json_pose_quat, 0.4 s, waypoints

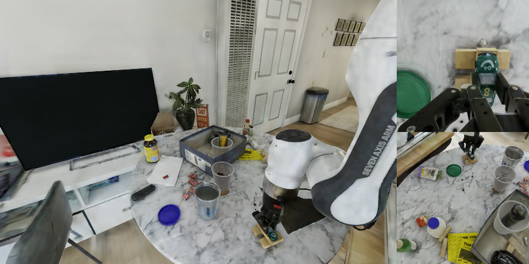R 335 235 48, 0 0 -100, 43 90 0, 26. Camera 246 619 567, 66 -61 -44, -69 -72 -3
{"arm": {"position": [0.335, 0.235, 0.048], "rotation": [0.001, 0.219, 0.976, 0.001], "gripper": 0.026}}

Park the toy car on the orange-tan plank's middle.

{"arm": {"position": [0.336, 0.233, 0.049], "rotation": [0.002, 0.218, 0.976, 0.000], "gripper": 0.000}}
